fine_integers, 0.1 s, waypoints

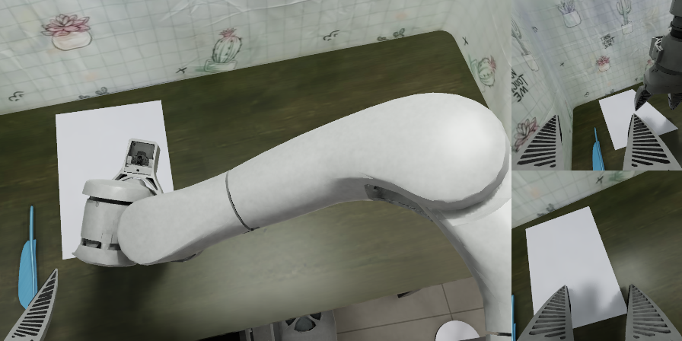R 490 72 63, 37 4 -93, -26 -96 -14, 101. L 367 252 201, 94 -2 -35, -12 -95 -29, 119. Camera 194 -65 886, 37 -6 -93, -16 -99 0
48995,7188,6301,-29660,4346,-5565,10144,36717,25166,20108,-24150,4031,-16903,11878

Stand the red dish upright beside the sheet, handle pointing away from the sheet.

49269,1875,6661,-29862,5625,-6085,10149,36717,25165,20108,-24150,4031,-16903,11878
